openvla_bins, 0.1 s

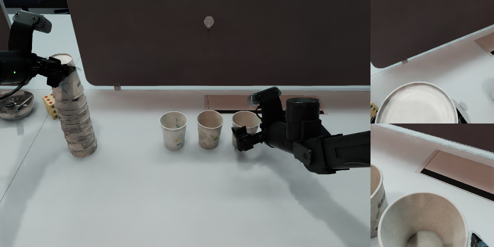R 160 4 771, -42 -21 88, 89 -30 35, 86. L -267 -122 657, 44 -19 88, 87 32 -37, 56. Camera 583, 0 -76 -65

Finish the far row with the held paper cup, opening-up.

127 120 115 128 128 128 253 128 118 119 128 128 128 144
